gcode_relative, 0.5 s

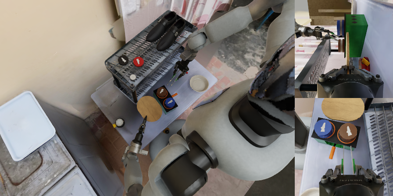R 352 -204 170, -3 32 -95, 99 10 0, 37. L 270 123 74, 54 -84 0, 0 0 -100, 6. Camera 88 256 1091, 27 -21 -94, -62 -79 0

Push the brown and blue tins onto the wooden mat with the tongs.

T1 G91 G1 X0.0 Y0.0 Z0.0 A0.0 B0.0 C0.0 S34.6
T2 G91 G1 X4.1 Y-7.7 Z3.4 A0.0 B0.0 C0.0 S0.0
